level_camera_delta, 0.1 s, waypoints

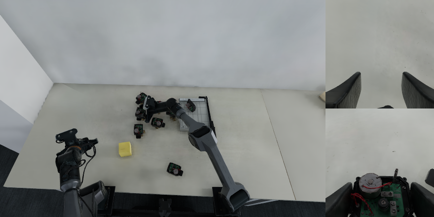R -137 902 561, -85 50 14, 17 1 99, 64. L -377 766 306, -26 77 59, 92 0 40, 45. Camera 937, 0 84 54, 100 0 0

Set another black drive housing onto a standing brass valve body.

R500500500500500500486 L500500501500500501500
